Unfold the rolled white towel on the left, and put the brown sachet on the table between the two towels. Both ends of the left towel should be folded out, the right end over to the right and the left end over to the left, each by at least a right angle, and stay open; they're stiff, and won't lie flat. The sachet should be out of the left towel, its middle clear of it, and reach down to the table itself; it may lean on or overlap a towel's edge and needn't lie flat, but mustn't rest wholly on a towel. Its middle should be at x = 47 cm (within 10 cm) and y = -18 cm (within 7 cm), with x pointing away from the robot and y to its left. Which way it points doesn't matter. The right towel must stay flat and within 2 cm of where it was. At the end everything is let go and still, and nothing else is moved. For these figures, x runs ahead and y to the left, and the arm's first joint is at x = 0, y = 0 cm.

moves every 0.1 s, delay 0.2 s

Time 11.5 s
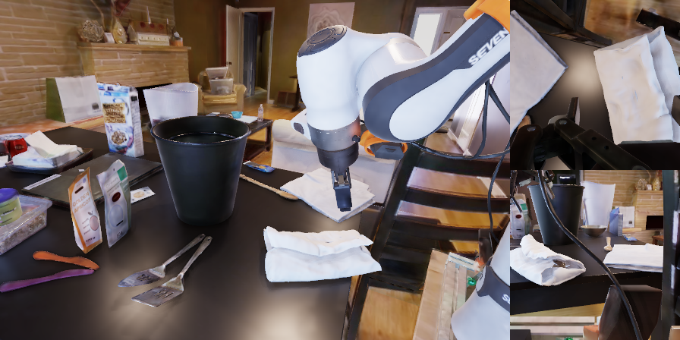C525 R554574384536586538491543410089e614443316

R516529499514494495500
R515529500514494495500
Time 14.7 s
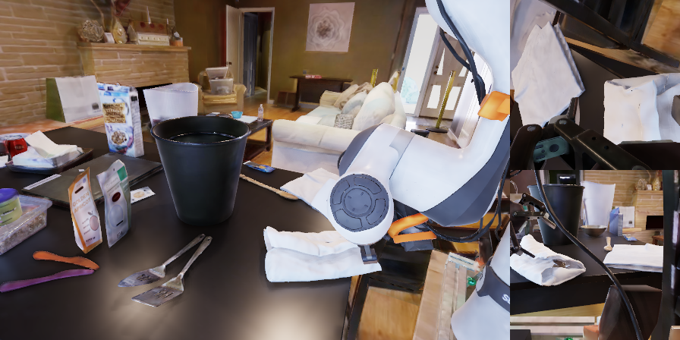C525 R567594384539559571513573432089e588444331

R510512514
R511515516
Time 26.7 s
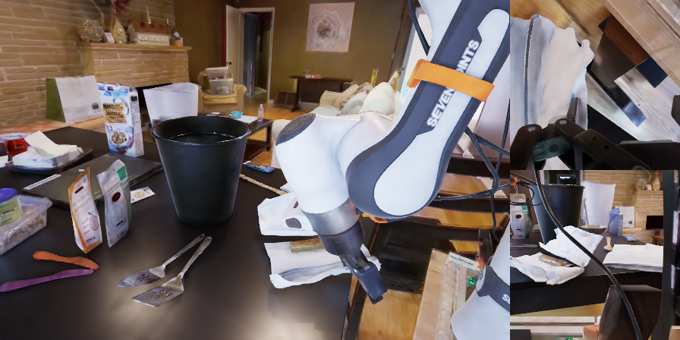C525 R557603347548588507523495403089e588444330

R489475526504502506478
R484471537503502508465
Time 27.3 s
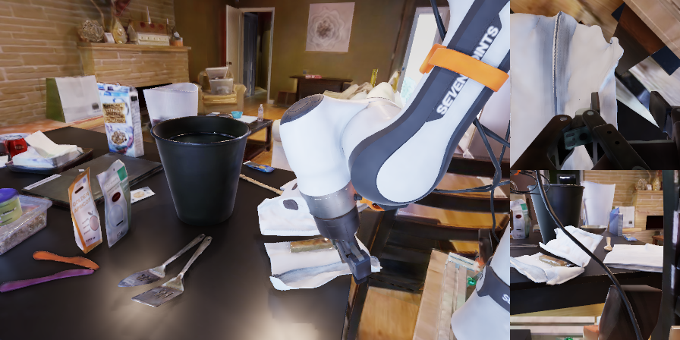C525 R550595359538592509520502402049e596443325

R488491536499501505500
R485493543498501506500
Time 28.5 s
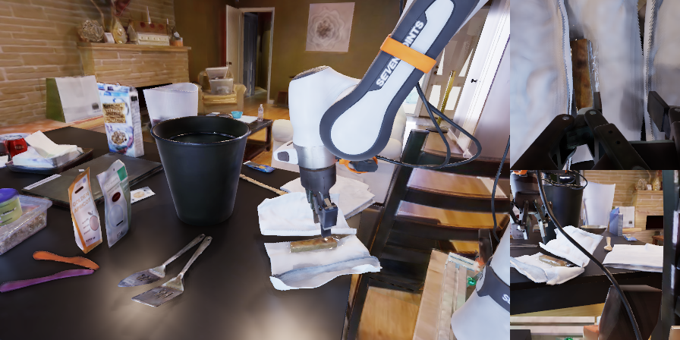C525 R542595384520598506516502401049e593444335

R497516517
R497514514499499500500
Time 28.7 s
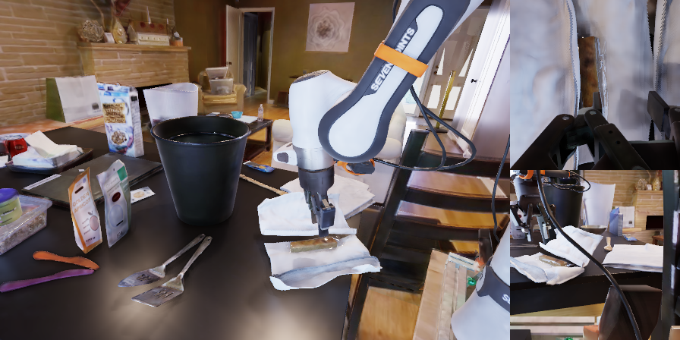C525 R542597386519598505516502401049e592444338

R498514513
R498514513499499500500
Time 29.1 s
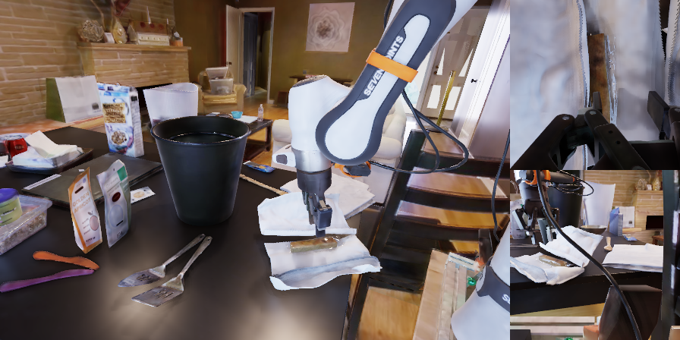C525 R541600389518598504515502401049e590446342

R499511510
R499509508
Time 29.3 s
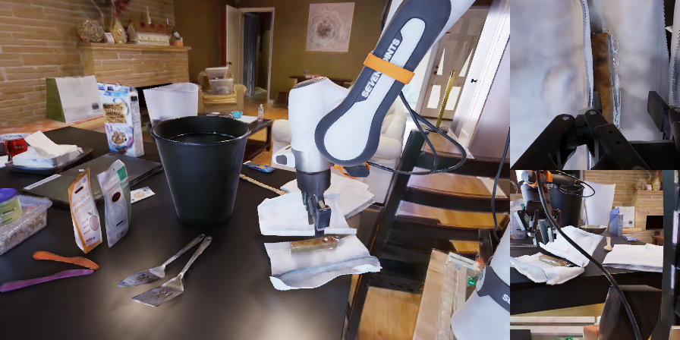C525 R541600390518598504515502401049e589446343

R500508506
R500507506
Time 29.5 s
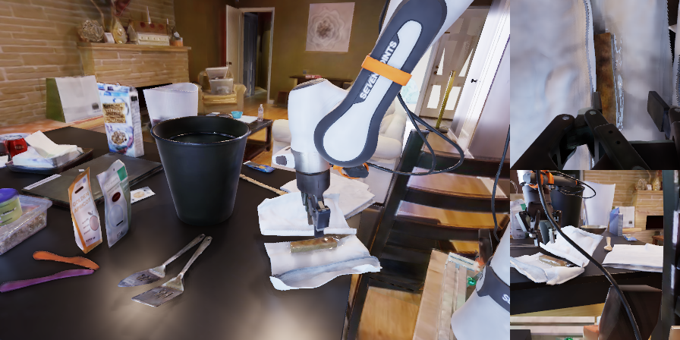C525 R541601390518598504515501401049e588446344

R500506505
R500505504
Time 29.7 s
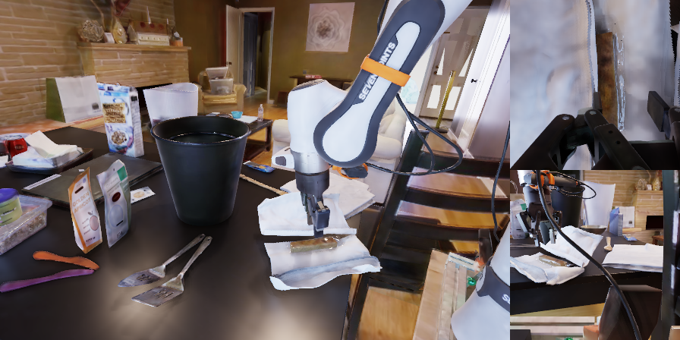C525 R541601391518598504516501401049e588446345

R500505503
R500504503
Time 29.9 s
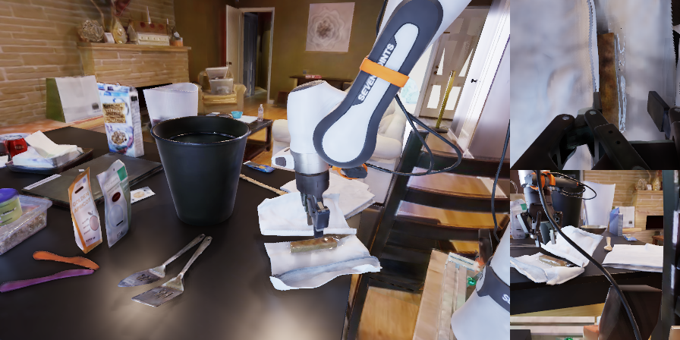C525 R541602391518598504516501401049e588447345

R500504502
R499503502
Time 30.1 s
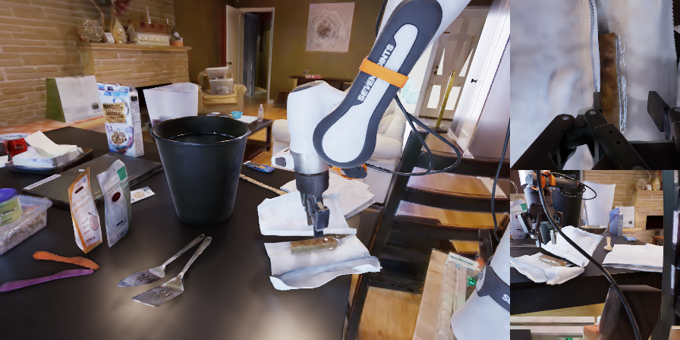C525 R541602391518598504516501401049e588447345

R499503501
R499502501
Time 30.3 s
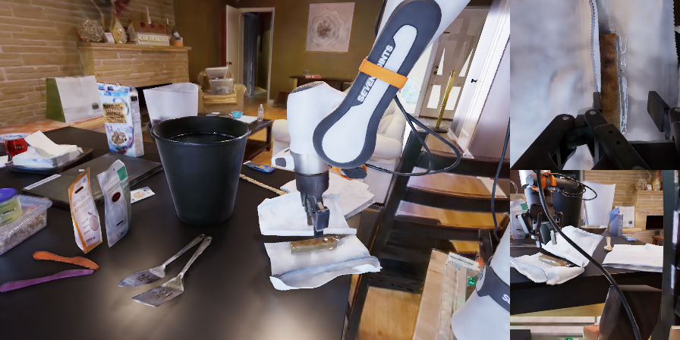C525 R541602392518598504516501401049e588447346

R499502501
R499502501
R499502501
R500502501
R500502501
R499502500
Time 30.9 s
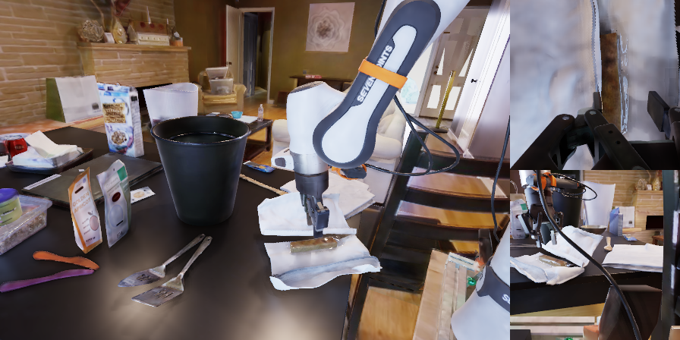C525 R541602392518598504517501401049e587447346

hold
hold
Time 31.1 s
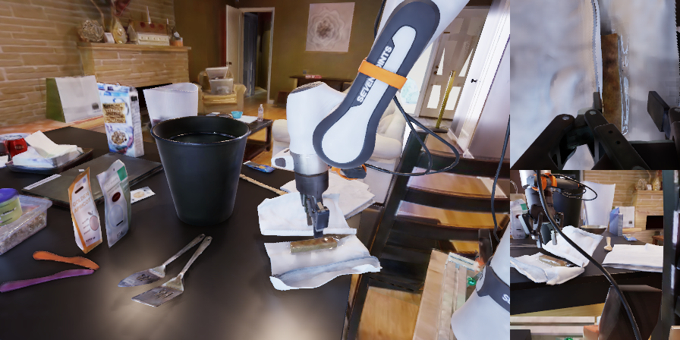C525 R541602392518598504517501401049e587447346

hold
hold
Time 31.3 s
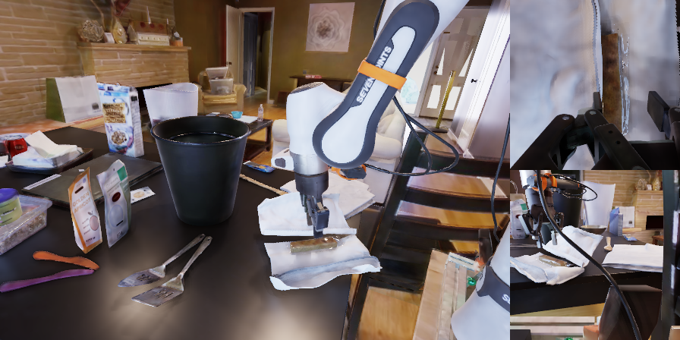C525 R541603392518598504517501401049e587447346

R500505499
R501509499
R502519499500500501500
R503527499
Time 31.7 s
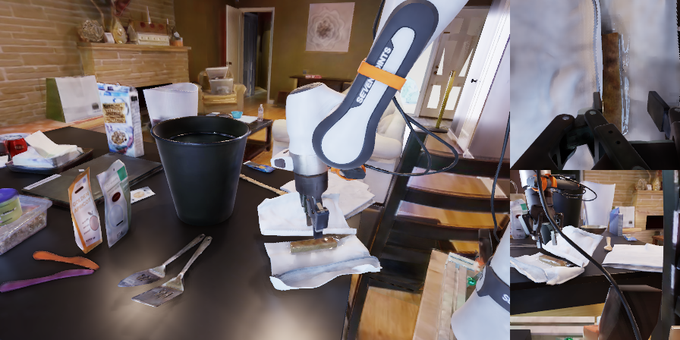C525 R541603392518598504518501402049e587447347

R503530498
R504531498500501500500
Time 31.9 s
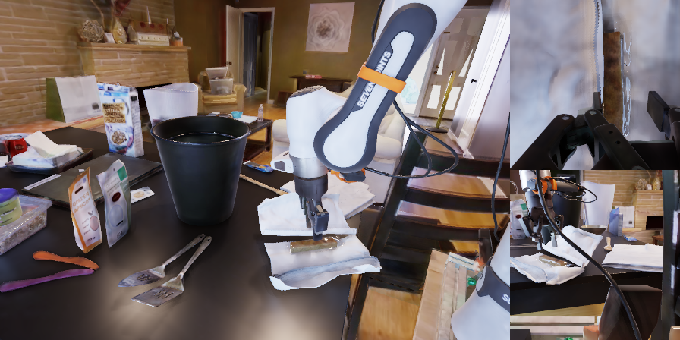C525 R541606392518598505519502402049e585448349

R503527500
R501523501
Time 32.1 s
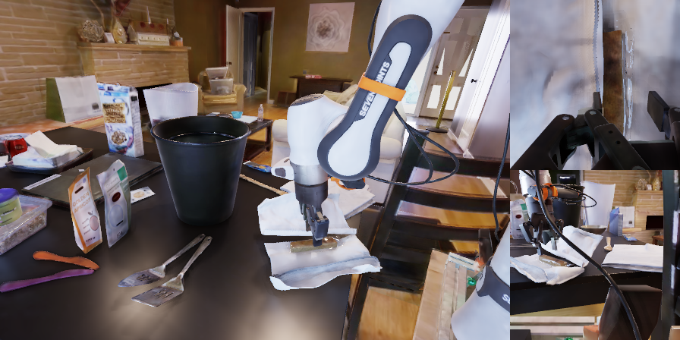C525 R542611391517598505519501402049e583450353

R499517502
R498512501
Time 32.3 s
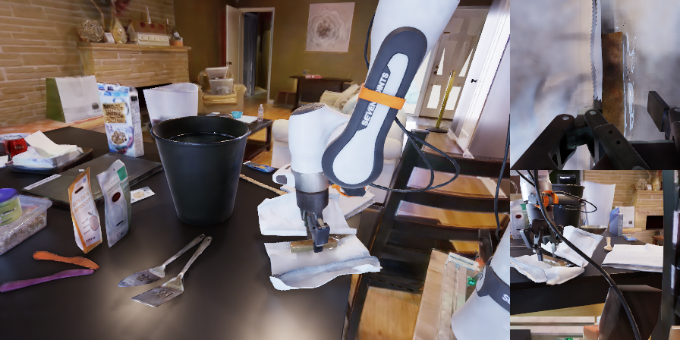C525 R542614391517598504519501402049e581452356

R499507501
R499503501
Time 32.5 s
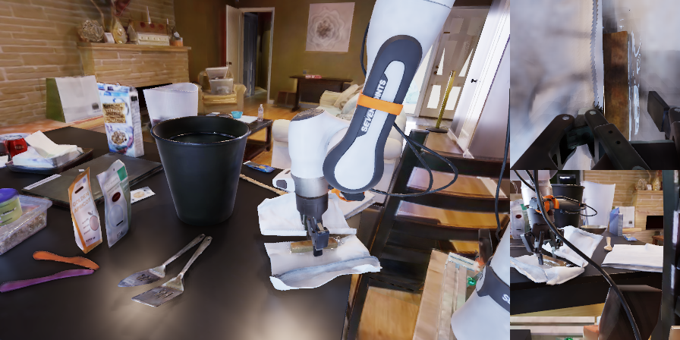C525 R542617391517598504519501402049e580453358

R500501502501501499460
R500500502501501499460
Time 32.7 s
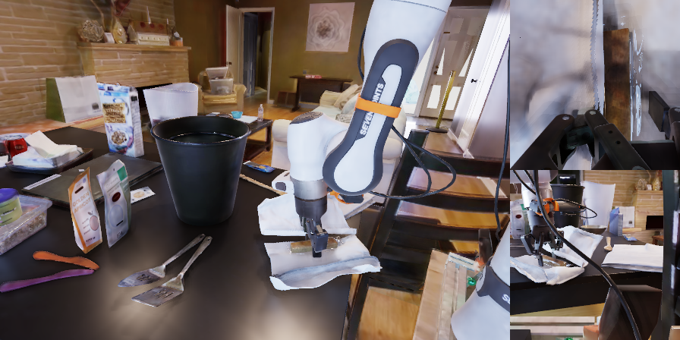C525 R542617391517598504519501402048e579454359

R501500501501501499460
R502501500500501499465
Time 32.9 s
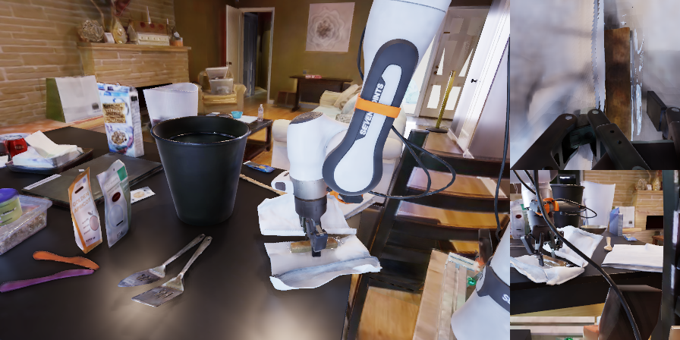C525 R541617391517598504519501402035e579454358

R503501499500501499471
R503501499500501499471
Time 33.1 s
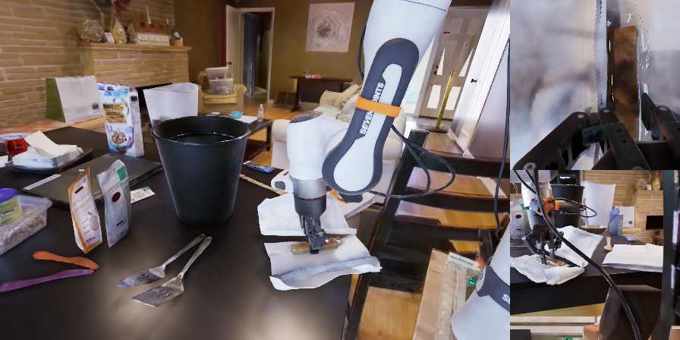C525 R541617392517598504519501402029e579454358

R503501499500501499471
R503501499
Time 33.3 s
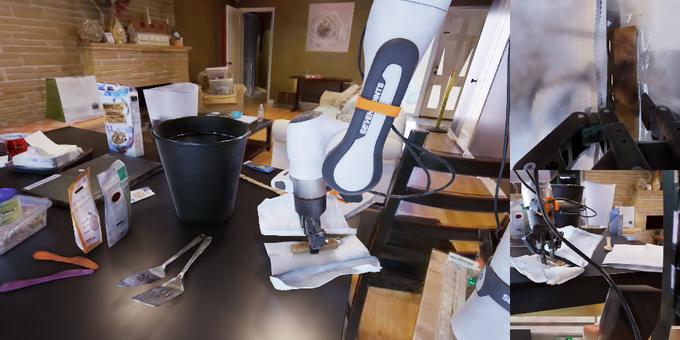C525 R541617392517598505519501402029e579454358

R503501499
R503501499
R503501499
R503498499
R503496499
R503486500
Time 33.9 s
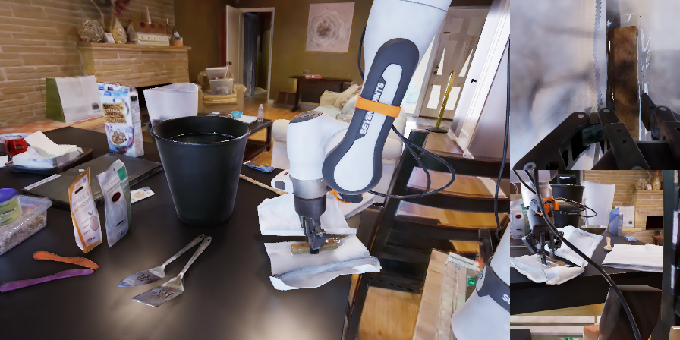C525 R541617392517598505519501402029e579454358

R503476500
R503460501
R502445502
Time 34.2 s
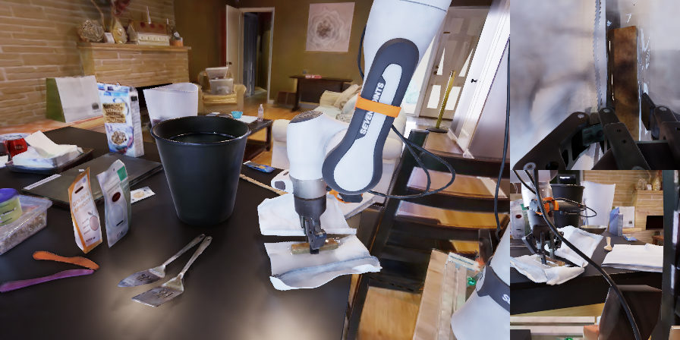C525 R541616392517598504517501402029e580453357

R502431505500500499490
R503424506
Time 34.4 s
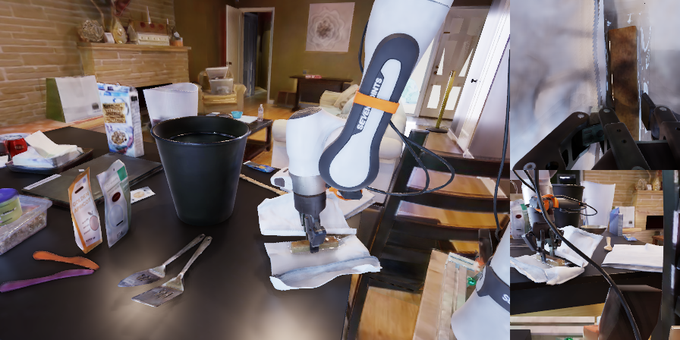C525 R541612392517598503517500401029e582451355

R504425508499501500490
R503429510498502501490
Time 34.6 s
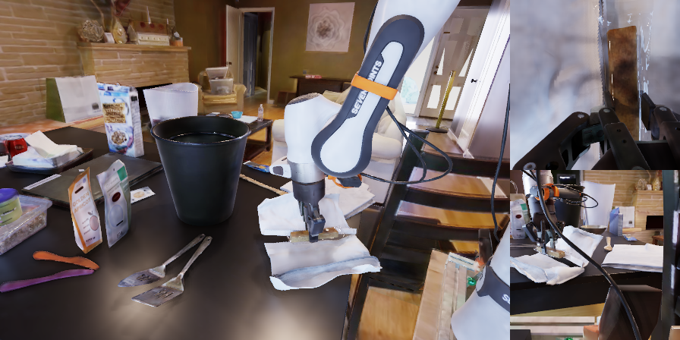C525 R540601394518598503515500401029e587447346

R502443508497502501490
R501456506496502501490
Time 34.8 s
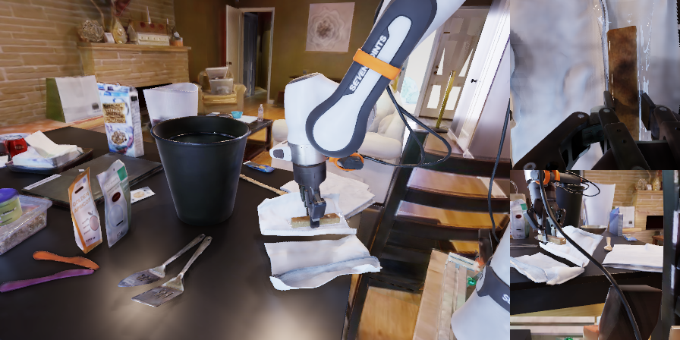C525 R540594396518598503514500401029e591445342

R501472501497501501490
R501483498497500501490
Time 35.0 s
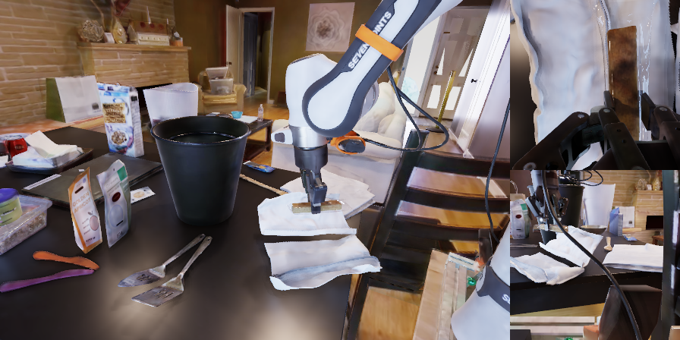C525 R540587398518598502512500401029e594444338

R501490496497499501490
R501491496497498501490
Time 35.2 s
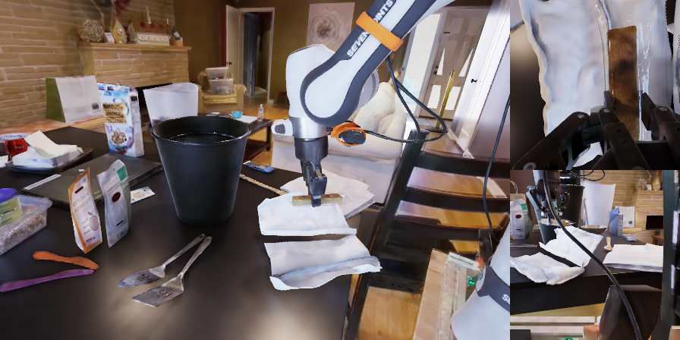C525 R540585398518598501510499401029e594444336

R501491496497498501490
R501491497498498501490
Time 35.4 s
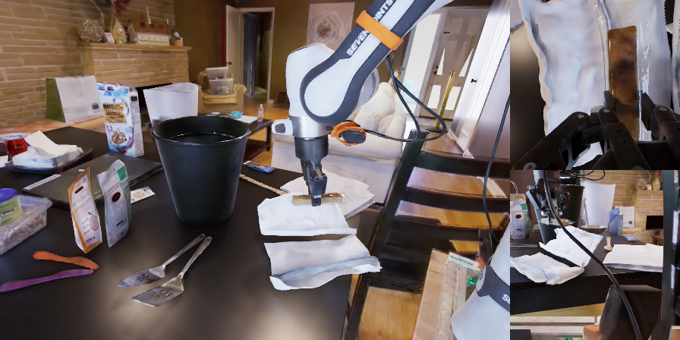C525 R540585398518598501510499401029e595444336

R501491497
R500491497
